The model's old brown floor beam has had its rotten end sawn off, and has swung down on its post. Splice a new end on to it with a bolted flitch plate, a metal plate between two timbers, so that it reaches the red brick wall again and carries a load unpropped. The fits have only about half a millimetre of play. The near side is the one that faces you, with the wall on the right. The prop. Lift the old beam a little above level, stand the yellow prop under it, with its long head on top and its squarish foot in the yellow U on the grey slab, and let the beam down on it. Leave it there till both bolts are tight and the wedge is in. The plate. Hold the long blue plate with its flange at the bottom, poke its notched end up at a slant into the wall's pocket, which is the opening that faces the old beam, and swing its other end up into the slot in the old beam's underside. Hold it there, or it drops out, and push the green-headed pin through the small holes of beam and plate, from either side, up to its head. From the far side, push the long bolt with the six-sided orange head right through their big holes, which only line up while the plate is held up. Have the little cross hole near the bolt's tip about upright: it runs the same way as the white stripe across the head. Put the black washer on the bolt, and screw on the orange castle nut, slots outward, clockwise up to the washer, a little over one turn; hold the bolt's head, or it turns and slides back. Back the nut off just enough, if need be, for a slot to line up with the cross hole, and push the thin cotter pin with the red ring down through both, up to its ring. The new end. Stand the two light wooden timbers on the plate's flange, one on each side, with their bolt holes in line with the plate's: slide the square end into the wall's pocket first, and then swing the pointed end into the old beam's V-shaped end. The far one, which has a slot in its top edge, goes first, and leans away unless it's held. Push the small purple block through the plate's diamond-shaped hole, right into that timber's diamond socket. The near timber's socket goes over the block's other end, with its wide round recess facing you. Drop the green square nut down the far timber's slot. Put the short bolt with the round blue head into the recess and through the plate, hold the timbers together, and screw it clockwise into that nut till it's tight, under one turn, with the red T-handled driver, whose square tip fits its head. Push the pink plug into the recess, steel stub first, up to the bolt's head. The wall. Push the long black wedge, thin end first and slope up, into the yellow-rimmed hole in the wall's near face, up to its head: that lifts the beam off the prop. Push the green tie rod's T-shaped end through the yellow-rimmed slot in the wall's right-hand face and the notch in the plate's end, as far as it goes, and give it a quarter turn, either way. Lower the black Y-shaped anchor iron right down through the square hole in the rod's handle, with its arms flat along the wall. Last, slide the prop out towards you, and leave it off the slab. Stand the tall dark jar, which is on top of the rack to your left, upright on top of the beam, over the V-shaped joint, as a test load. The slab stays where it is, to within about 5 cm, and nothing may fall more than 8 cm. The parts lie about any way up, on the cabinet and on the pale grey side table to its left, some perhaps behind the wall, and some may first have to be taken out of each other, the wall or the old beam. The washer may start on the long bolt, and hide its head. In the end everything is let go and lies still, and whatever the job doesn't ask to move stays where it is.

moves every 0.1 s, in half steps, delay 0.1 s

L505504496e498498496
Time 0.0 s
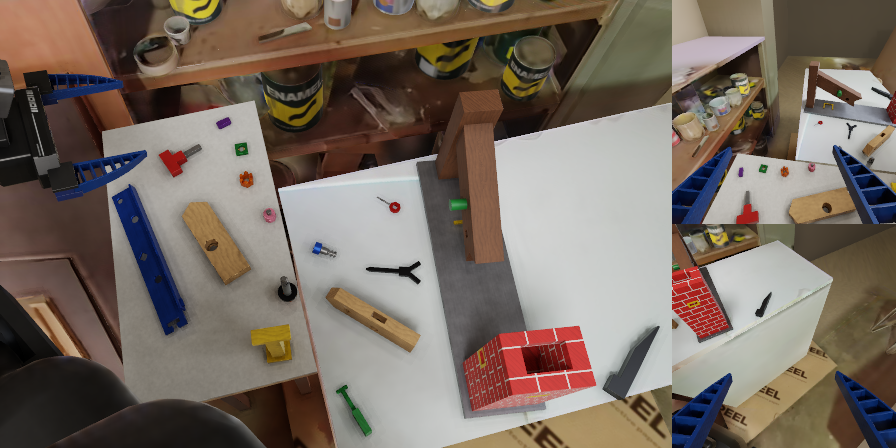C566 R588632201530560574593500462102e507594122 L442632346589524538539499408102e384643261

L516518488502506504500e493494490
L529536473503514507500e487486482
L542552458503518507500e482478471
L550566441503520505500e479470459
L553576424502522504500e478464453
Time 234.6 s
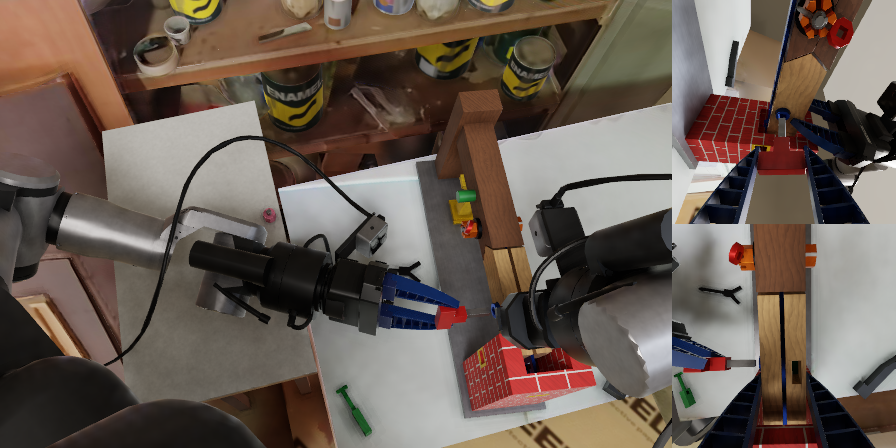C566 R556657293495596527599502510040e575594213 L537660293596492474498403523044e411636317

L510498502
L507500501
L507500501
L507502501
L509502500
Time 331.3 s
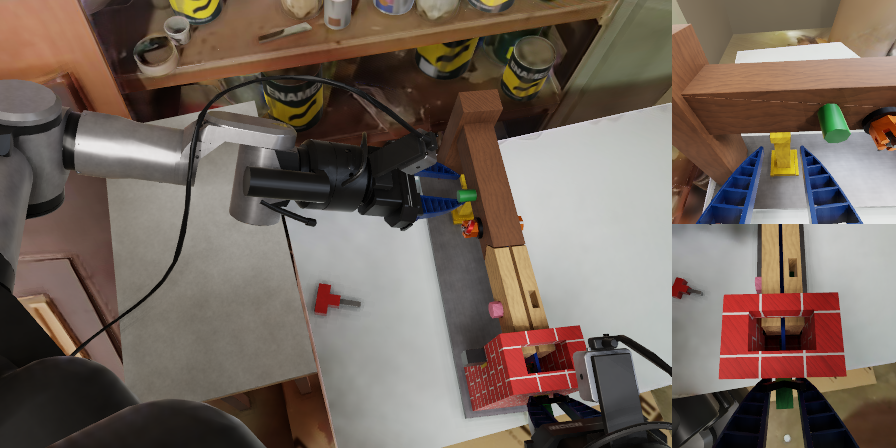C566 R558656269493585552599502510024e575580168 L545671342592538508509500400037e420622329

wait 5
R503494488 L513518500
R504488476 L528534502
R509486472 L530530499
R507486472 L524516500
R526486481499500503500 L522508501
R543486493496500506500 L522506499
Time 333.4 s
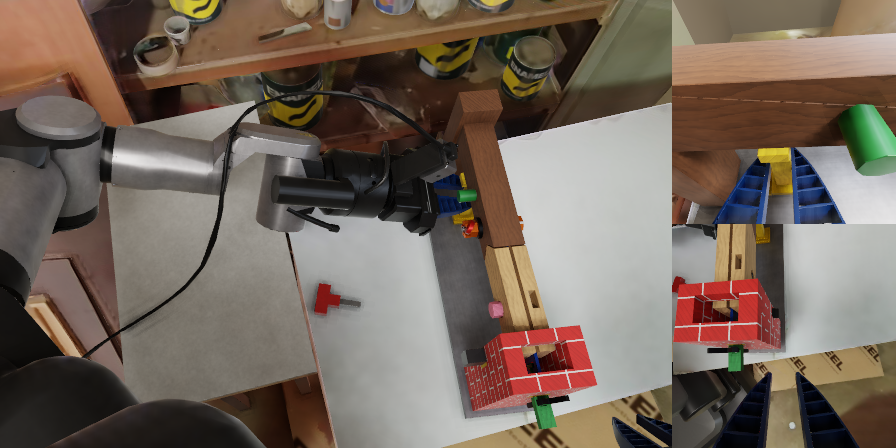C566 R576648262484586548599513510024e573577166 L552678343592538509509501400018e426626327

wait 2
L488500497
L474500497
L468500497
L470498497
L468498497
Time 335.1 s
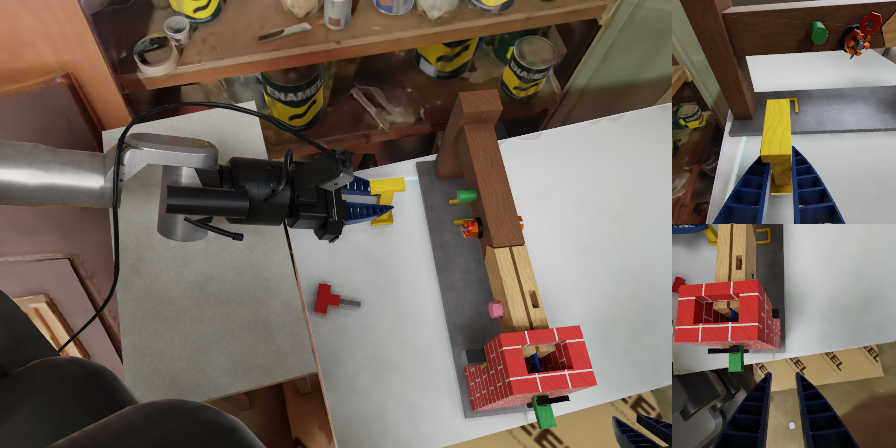C566 R576648262484586549599513510024e573577166 L519678340592537509510501400018e398622320

L493504503
L499496503
hold
hold
hold
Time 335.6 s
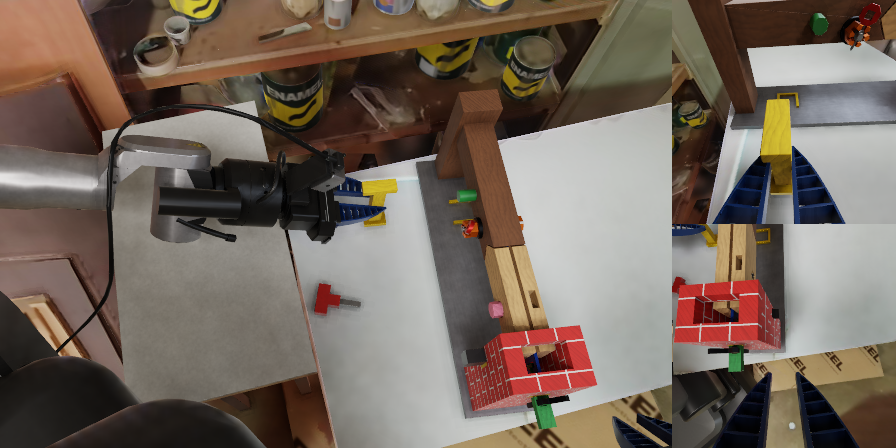C566 R576648262484586549599513510024e573577166 L518679341592537510510501401018e397622319

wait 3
L500504500
L501506502
L501510502499500503490
L502510499
L501504502
hold
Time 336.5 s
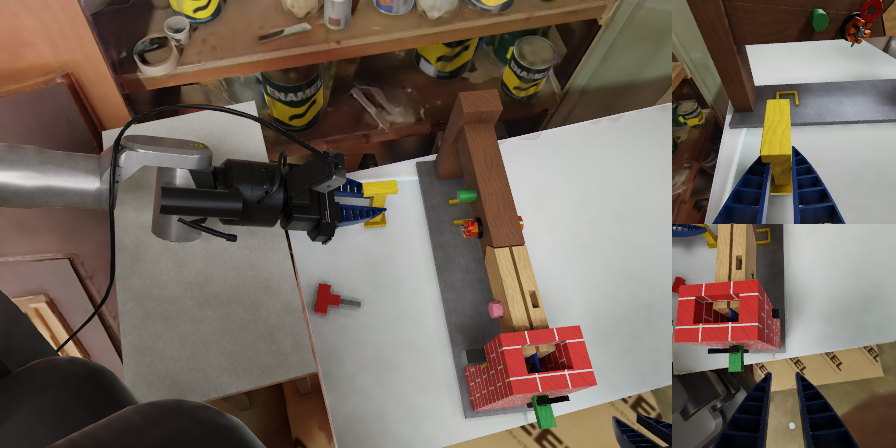C566 R576648262484586549599513510024e573577166 L518680341592538509510501400018e397622320

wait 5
L500500500
hold
hold
hold
L500500500500500500517
L500500500500500500517
L500500500500500500513
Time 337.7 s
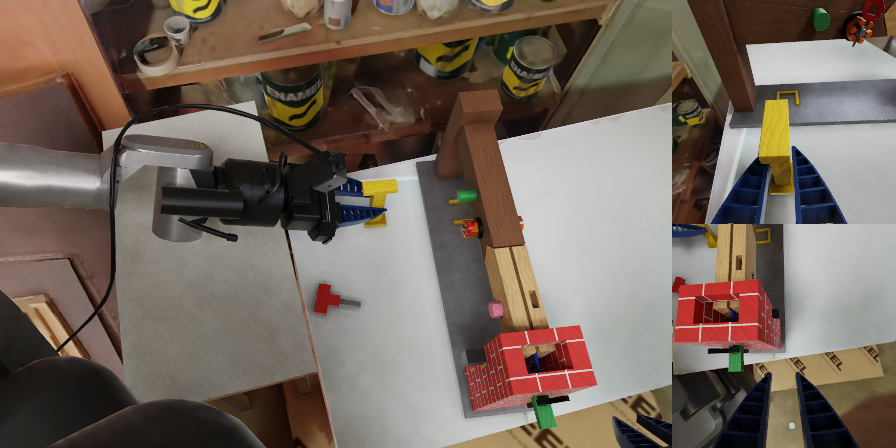C566 R576648262484586549599513511024e573577166 L518680341592538510510501400032e397622320

hold
hold
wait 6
L477490498
L454480495
L438474514502494499500
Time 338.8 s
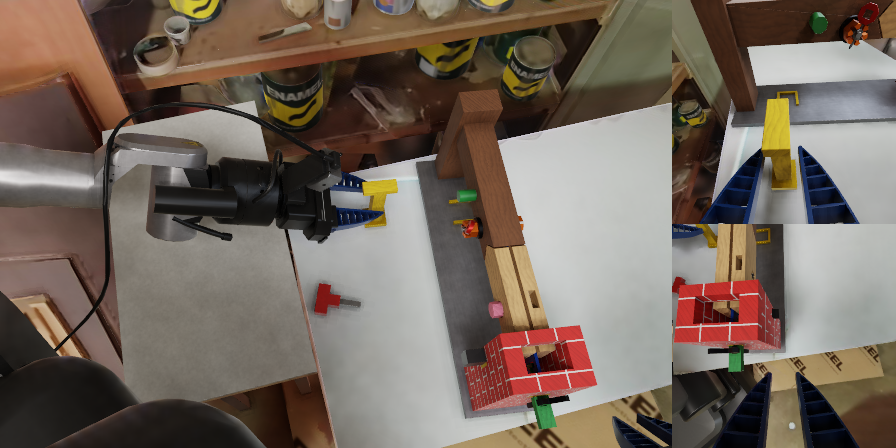C566 R576648262484586549599513511024e573577166 L514678341592538509510501400033e393620318

L433468532501486497500
L424460556503478496500
L417454572505472496500
L411452579505470496500
L411454579503468496500
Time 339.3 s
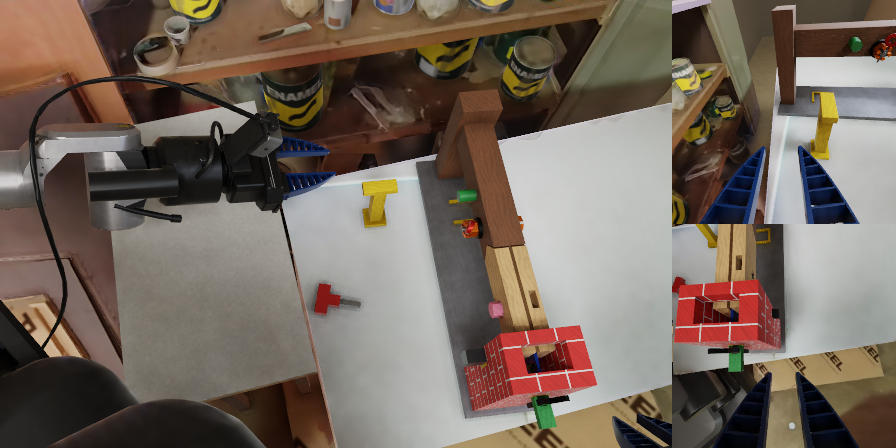C566 R576648262484586549599513511024e573577166 L495666356590533529529503404033e380613308

L411452579503468496500
L411450579505470496500
L411450579505470496500
L412452581505468496500
L412452581505468496540
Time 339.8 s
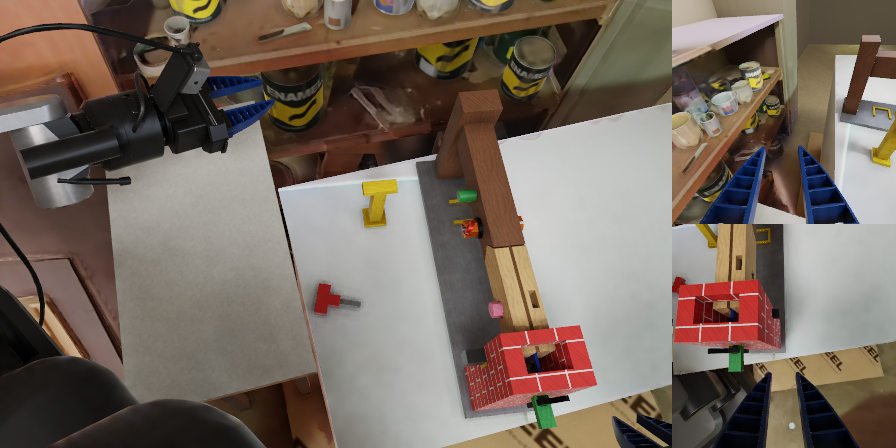C566 R576648262484586549599513511024e573577166 L473652377580528554555505416033e371609298

L411450579505468496540
L411450579505470496540
L411450579505470496534
L410450582505468496522
L411450579504468494509
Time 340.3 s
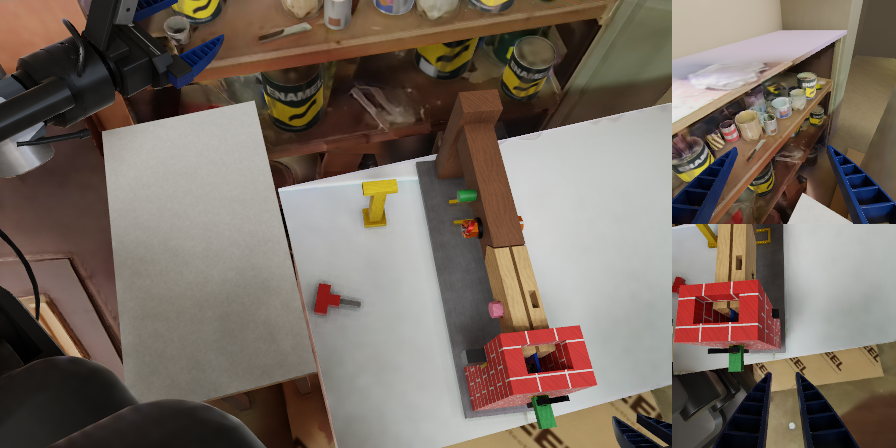C566 R576648262484586549599513511024e573577166 L450639398563522575576504435098e369608294

L413448579504470494500
L414446580505470496500
L414446580505470496500
L415446578505470496500
L419448576505470496500
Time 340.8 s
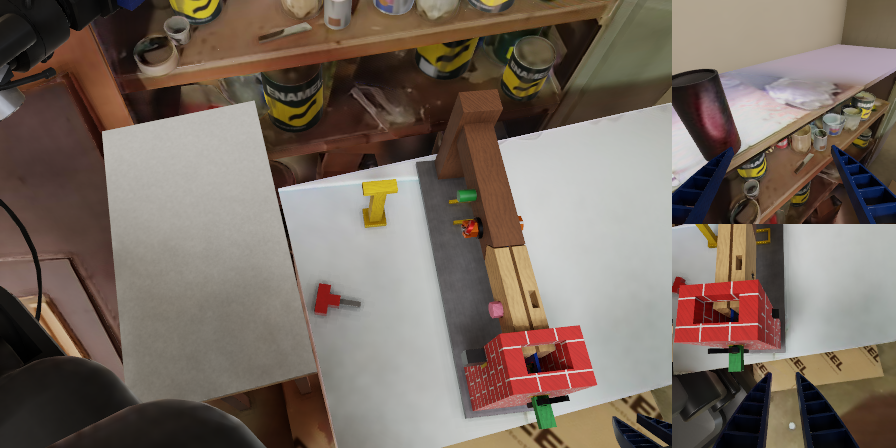C566 R576648262484586549599513511024e573577166 L427626418540517590591502459099e370606296

L422448574505472496500
L441458557505478496500
L455470541503484496500
L479486521501492497500e504486514
L494496507
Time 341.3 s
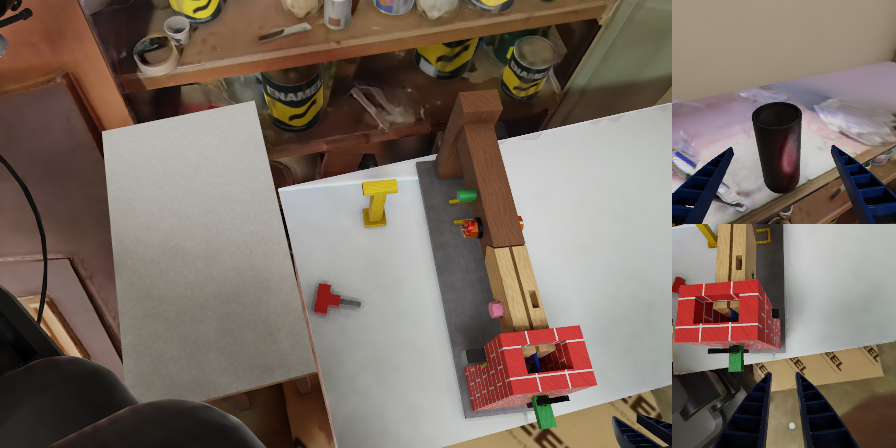C566 R576648262484586549599513511024e573577166 L413616432524513596597499476099e372605302

L500504500
L497504499
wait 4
L501518511
L501536522
L506534531
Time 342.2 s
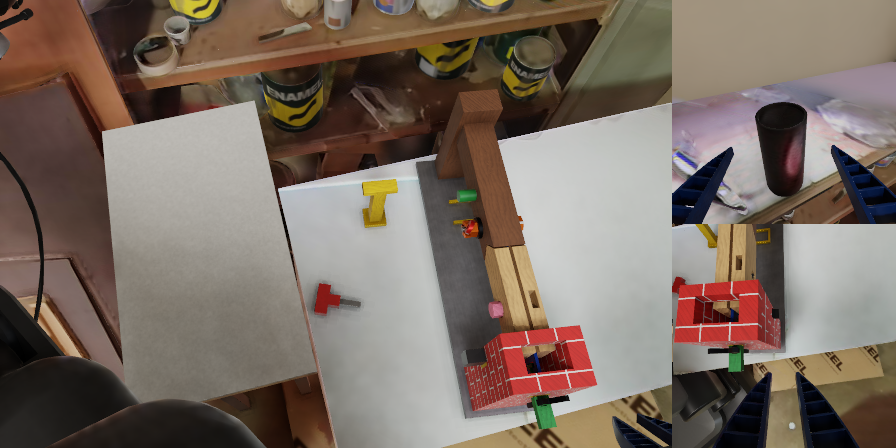C566 R576648262484586549599513511024e573577166 L413620434524514596597500476099e374605304

L510526535
L513512536
L513504538
L513500536
L512502534
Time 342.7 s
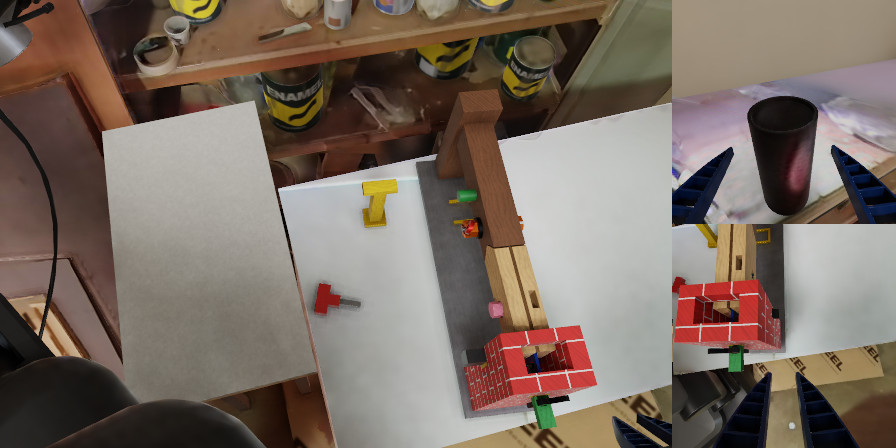C566 R576648262484586549599513511024e573577166 L415625443524514596597500476099e380608311

L509500518
L505498506
L503498501501500502460
L503498501501500502460
L502498499500500500460
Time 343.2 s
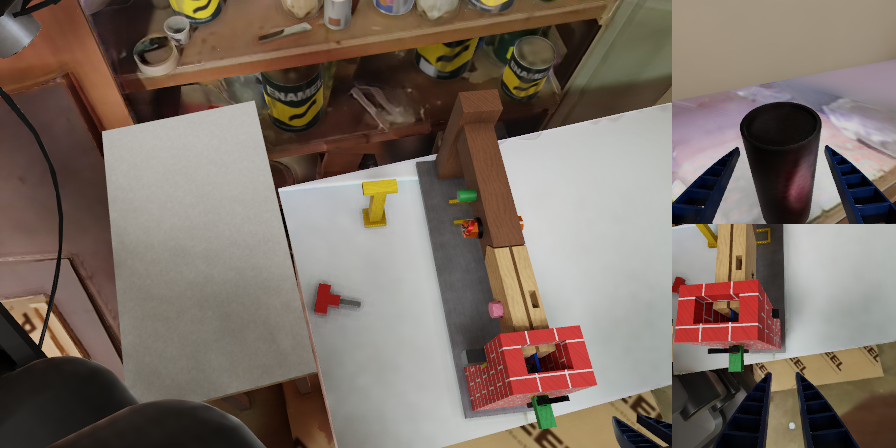C566 R576648262484586549599513511024e573577166 L416625445524514596597500476067e382608314

L500498500500500500460
L500500500500500500460
L500500500500500500460
L500500500500500500460
hold
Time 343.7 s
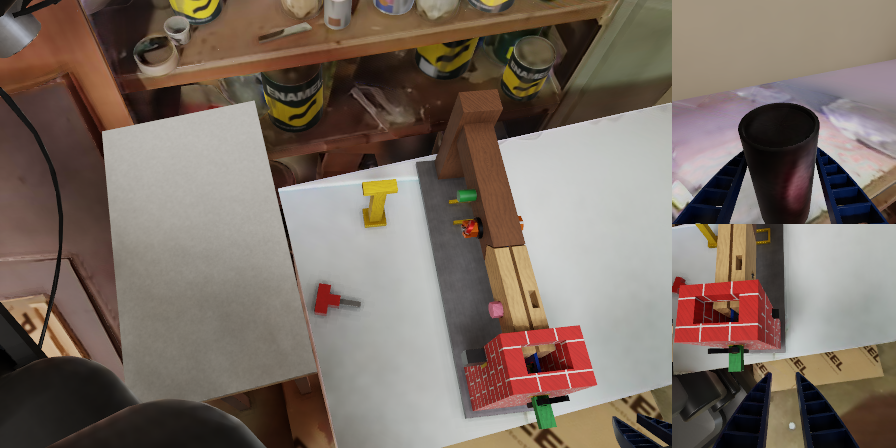C566 R576648262484586549599513511024e573577166 L416625445524514596597500476064e381607313

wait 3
L504474498
L505450496
L538454469503512501490
L570476443503520501490
L586496424500524500490
L591498417500526500490
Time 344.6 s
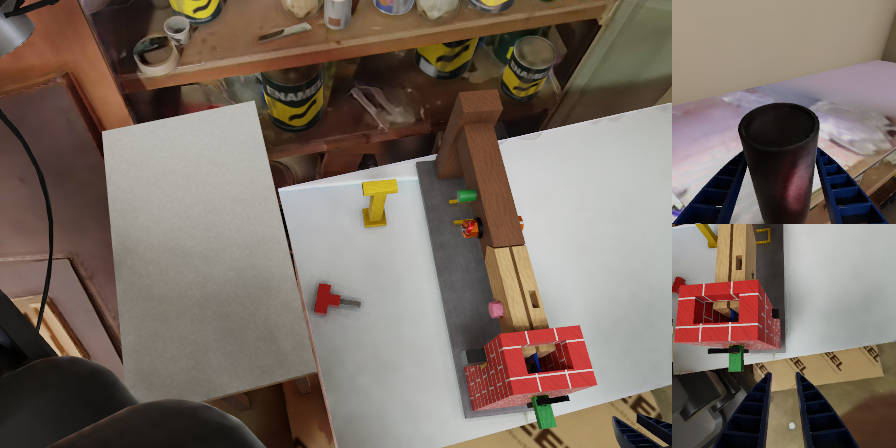C566 R576648262484586549599513511024e573577166 L428619435535514593594500465064e377603309

L594498414500528500490
L592498414502526499490
L594498414502526499490
L594498414502528499490
L594496414502528499490
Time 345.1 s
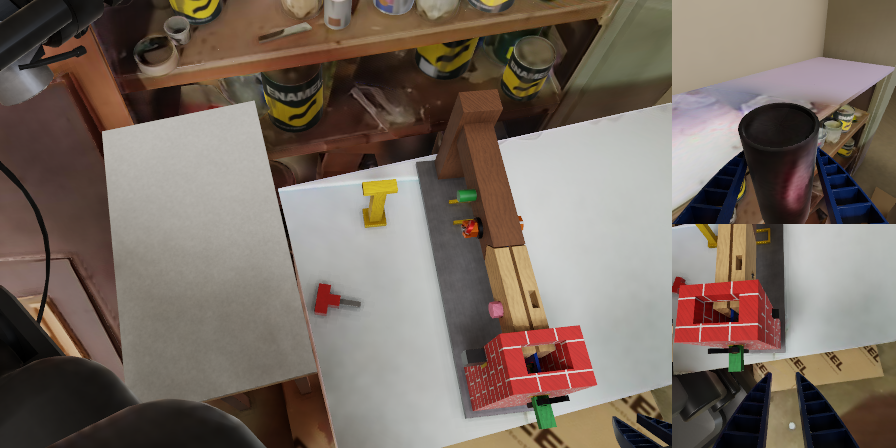C566 R576648262484586549599513511024e573577166 L452621412557515581582500443064e373604303

L594498414500526500490
L596498413500526500490
L594500414503528501490
L596498413502528499490
L598498412502528499490
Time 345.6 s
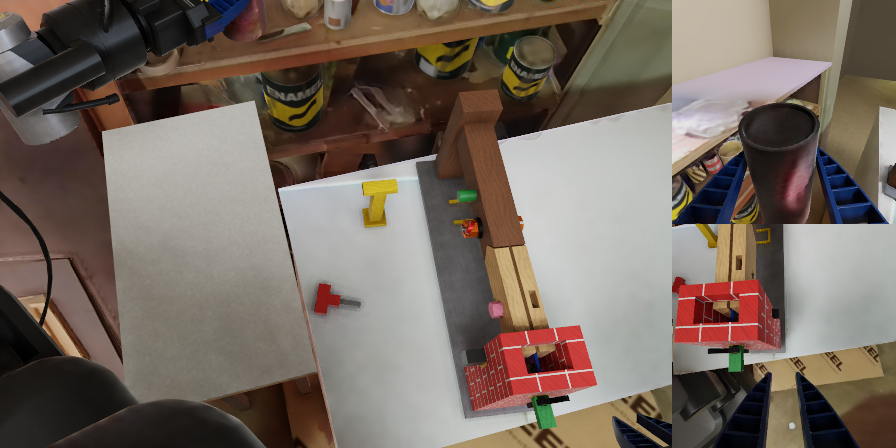C566 R576648262484586549599513511024e573577166 L476622389574515565566499425064e373605303

L600496411502528499490
L598496412502528499490
L598496412502528499490
L596496413502528499490
L597494410502528499490e537498545
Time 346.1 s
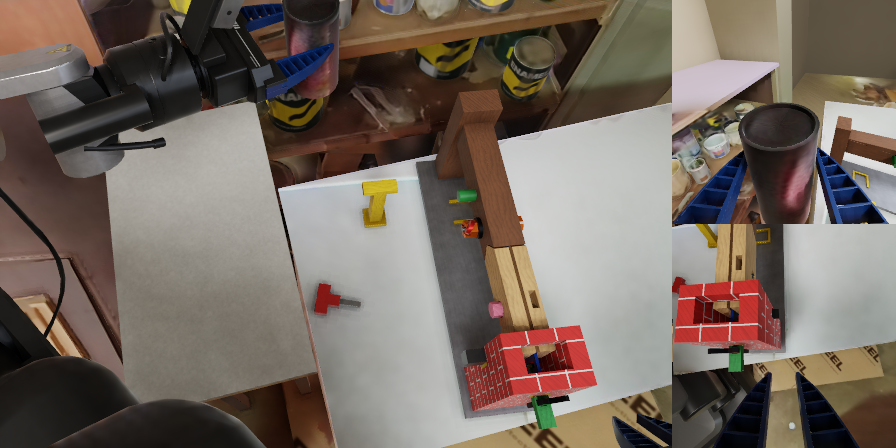C566 R576648262484586549599513511024e573577166 L501623367588515545546499411064e379607310

L599494409502528499490
L599494409502528499490
L597494410502528499490
L596492408504528498490
L597492410503528496490
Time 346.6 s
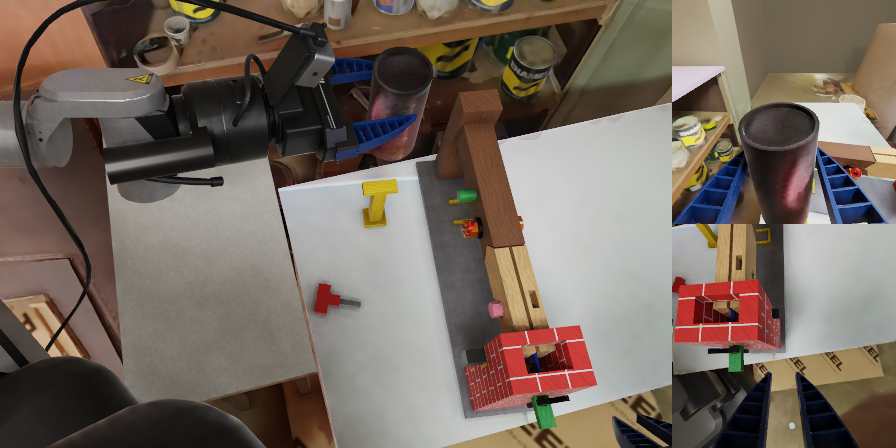C566 R576648262484586549599513511024e573577166 L525625344596516523523500403064e393609322

L597494410501528497490
L595494411501528497490
L593492412501526497490
L591492413501526497490
L573490430501522497490
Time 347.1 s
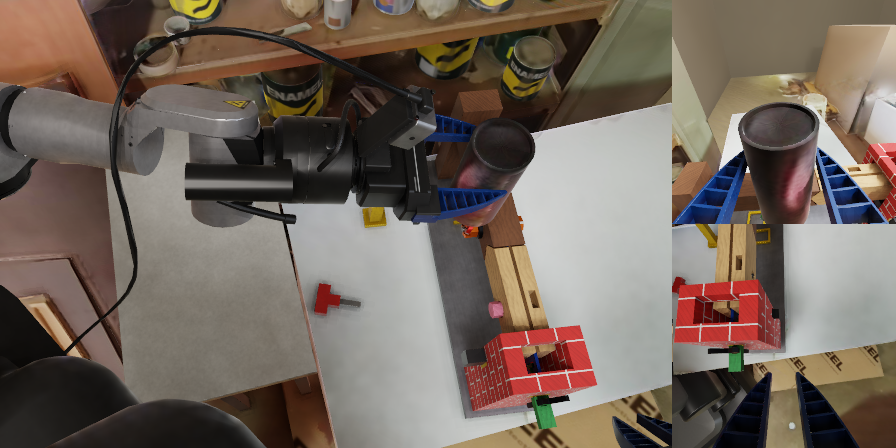C566 R576648262484586549599513511024e573577166 L549626321599515500500499400064e412613330

L555490448501516497490
L529492473502508499490
L510490489
L502492499
L500494500
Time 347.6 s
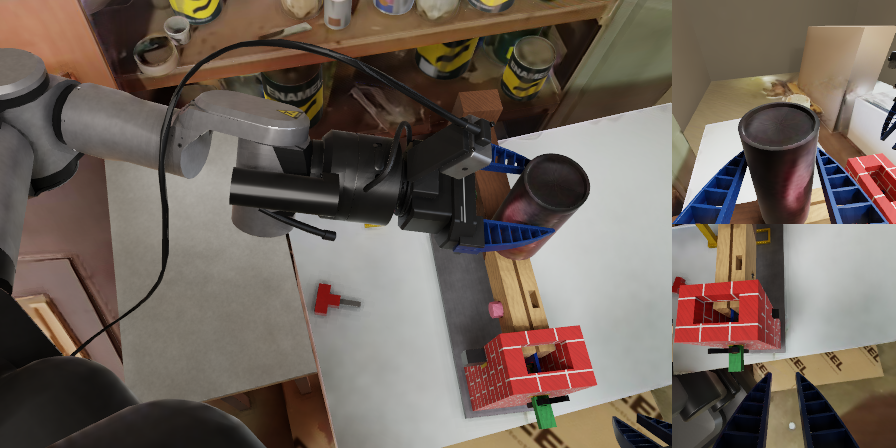C566 R576648262484586549599513511024e573577166 L556626315599515493493499400064e422613332

L502494499
L502494499
L501492497
L501492497
L501492497
L501492497
L501492497
L501492497
L502492499
L500494500
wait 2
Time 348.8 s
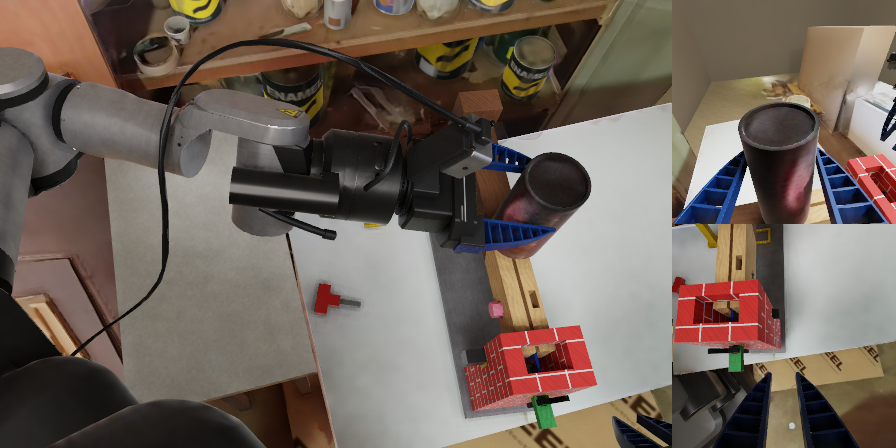C566 R576648262484586549599513511024e573577166 L556625315599515493493500400064e422613332

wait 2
L500502500
L500506500
L500510500
L500510500
L500508500
L500508500
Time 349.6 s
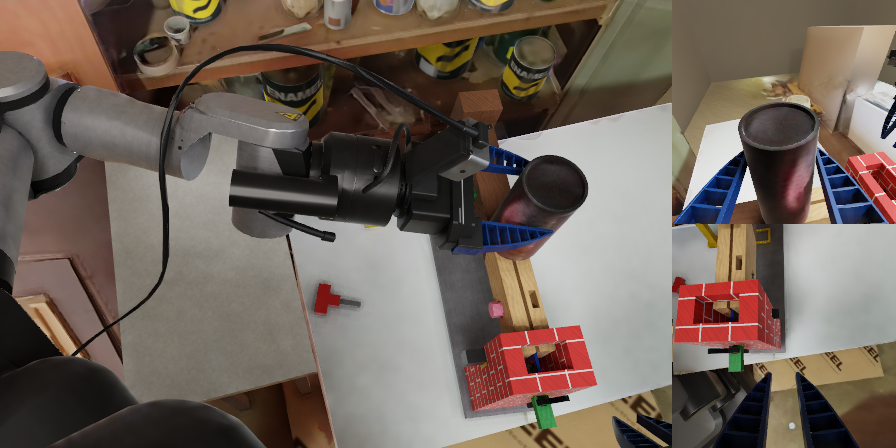C566 R576648262484586549599513511024e573577166 L556627315599515493493500400064e421614332

L500508500
L500508500
L500508500
L500508500
L500508500
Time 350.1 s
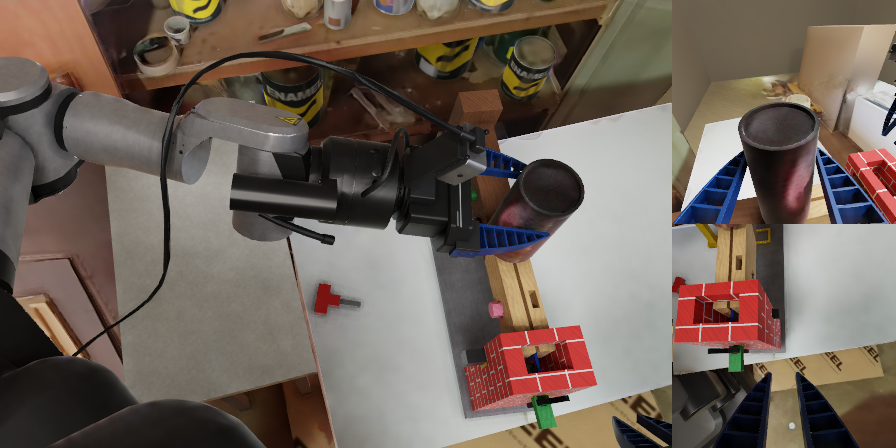C566 R576648262484586549599513511024e573577166 L555628315599515493493500400064e421616331

L500508500
L500508500
L500508500
L500508500
L500506500
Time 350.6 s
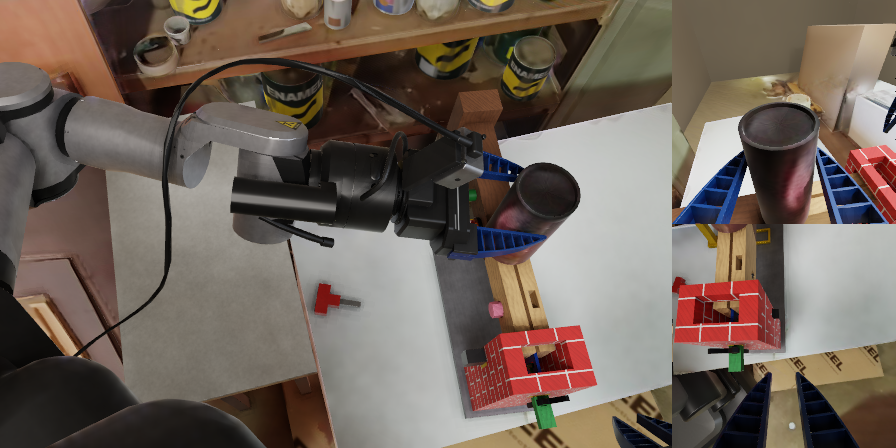C566 R576648262484586549599513511024e573577166 L555630315599515493493500400064e421617331

L500506500
L502508499
L501510502
L501508502
L500508500
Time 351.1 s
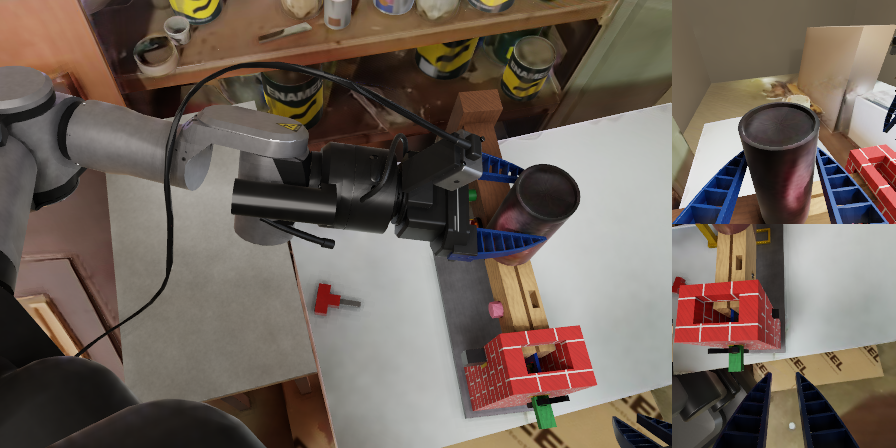C566 R576648262484586549599513511024e573577166 L556630315599514492492500400064e421618331

L498508501
L499508503
L499508503
L500508500
L500508500
L499508503
L499508503
L498508501
L500508500
L501508502
L499508503
L499508503
L500508500
L498508501
L499508503
L499508503
L500508500
L500508500
L499508503
L499508503
L500508500
L500508500
L499508503
L499508503499500503534
L498506501499500503534
L500506500498500501528
L500508500498500501509
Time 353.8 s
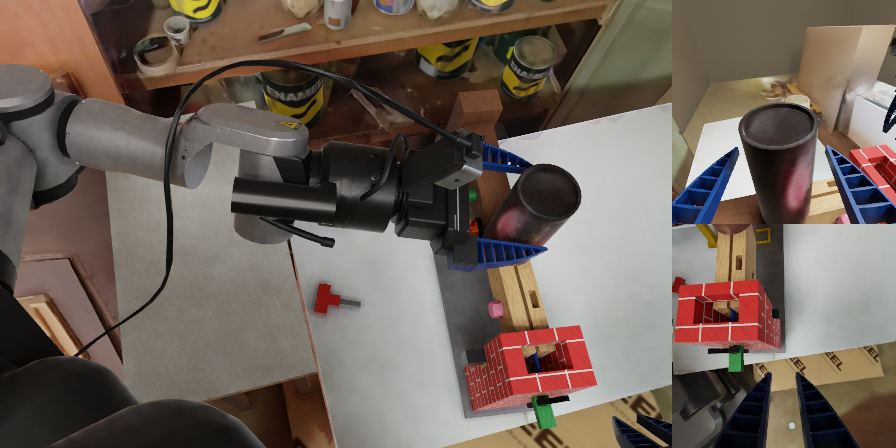C566 R576648262484586549599513511024e573577166 L556630314599514492492500400095e421617331

L499508503
L499508503
L499510503
L499510503
L499508503
L499508503
L499510503
L499510503
L499508503
L499508503
L498508501
L498508501
L499510503
L499510503
L499510503
L499510503
L499510503
L499508503
L499508503
L498508501
L498508501
L498506501
L500506500
L501506502
L472500507
L444494509
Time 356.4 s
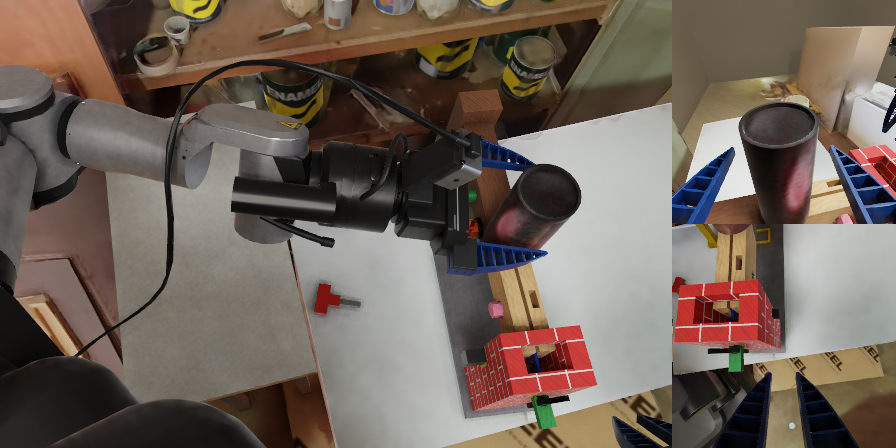C566 R576648262484586549599513511024e573577166 L554630315599514492492500400096e417616330

L428492512
L425492514
L429494514
L437496512
L464500508
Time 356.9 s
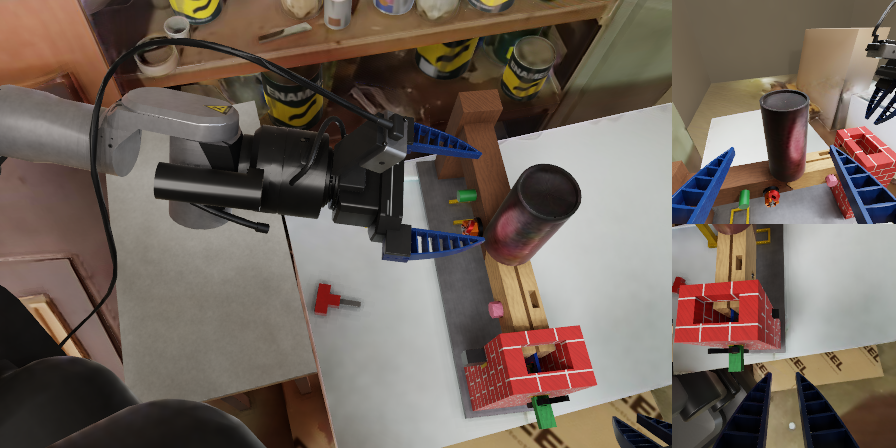C566 R576648262484586549599513511024e573577166 L536626317599514491491500400096e403609328

L488504503
hold
L498504501
L499504503
L499504503
L499504503
L500504500
L501504502
L499504503
L499504503
L499506503
L498506501
L498506501
L500504500
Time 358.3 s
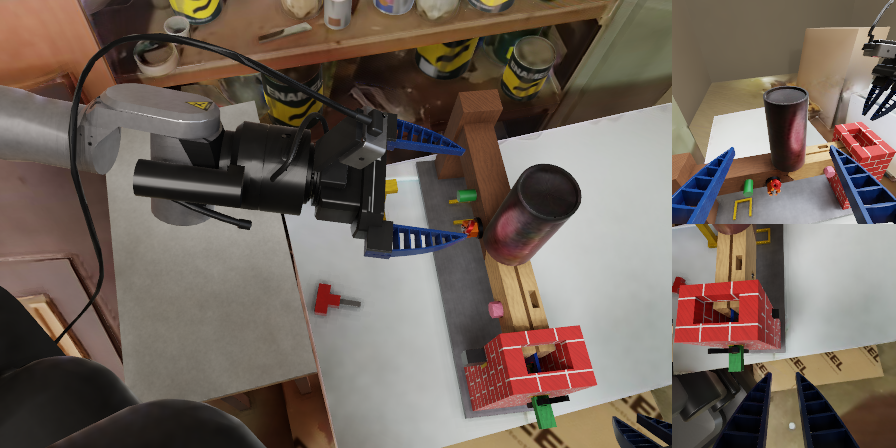C566 R576648262484586549599513511024e573577166 L534626318599514492492500400096e399607327

hold
hold
hold
hold
hold
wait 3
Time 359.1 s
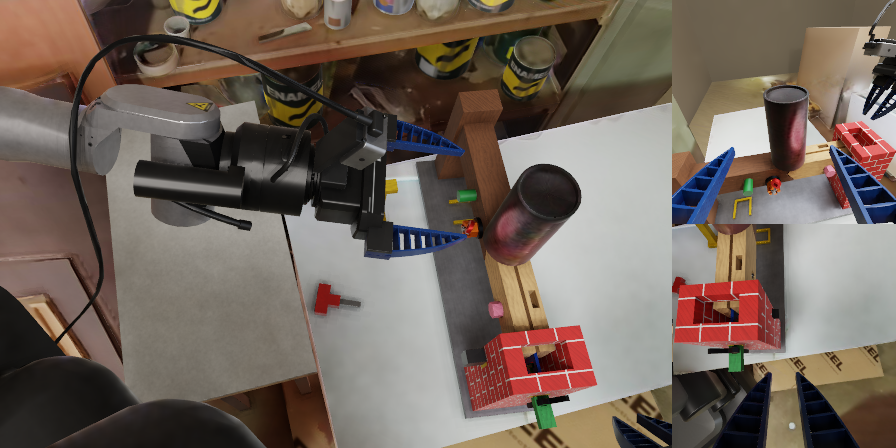C566 R576648262484586549599513511024e573577166 L534627318599514492492499400096e399608327

hold
hold
hold
hold
hold
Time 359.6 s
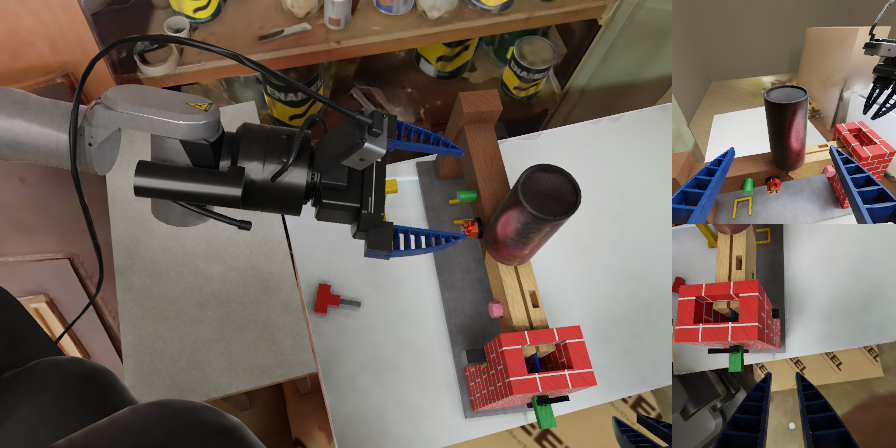C566 R576648262484586549599513511024e573577166 L534627318599514492492499400096e399608327

hold
hold
hold
hold
hold
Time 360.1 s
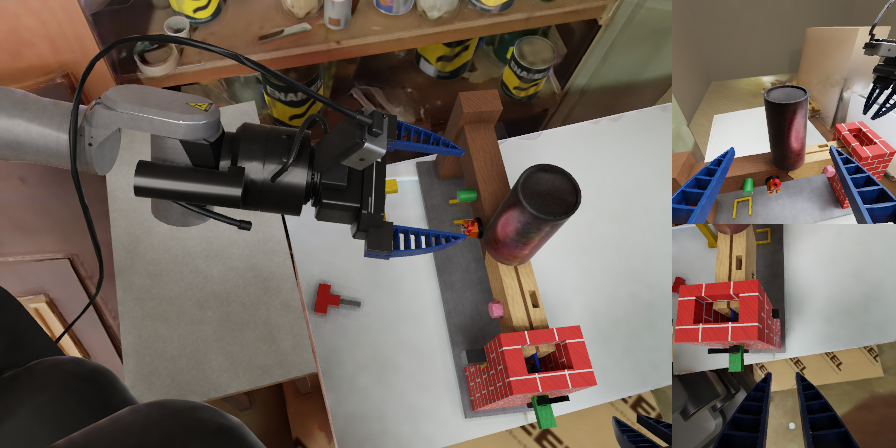C566 R576648262484586549599513511024e573577166 L534627318599514492492499400096e399608327

done
